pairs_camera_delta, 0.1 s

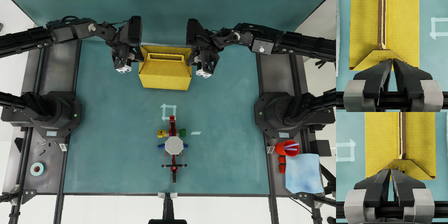R 83 -179 663, -52 16 84, 8 -97 23, 0. L -100 -193 665, 55 20 81, -5 98 -21, 0. Camera 784, 0 -21 -98

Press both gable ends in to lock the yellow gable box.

R: position x=+8 y=-2 z=-11 rotation rx=+0.5 ry=-0.7 rz=-0.1 | L: position x=-7 y=-1 z=-9 rotation rx=+0.1 ry=+0.4 rz=+0.3
